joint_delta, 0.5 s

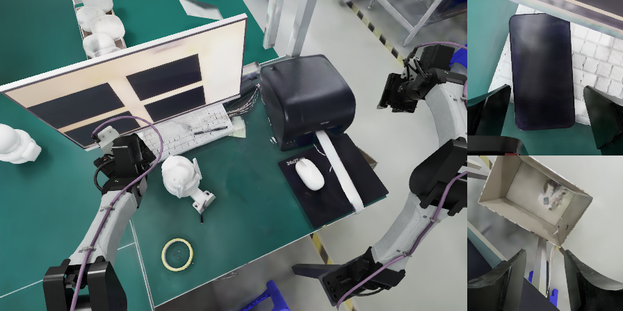R joints -39 128 115 -47 -1 -1, 408 -644 109, 40 -32 -86, -62 -78 0, 44. L joints -18 132 97 -7 -27 -25, 576 192 52, 77 23 -59, 31 -95 4, 87. Camera 172 9 806, 36 -16 -92, -39 -92 1

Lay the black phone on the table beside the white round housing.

R500500500500500500501 L502511501489502500500
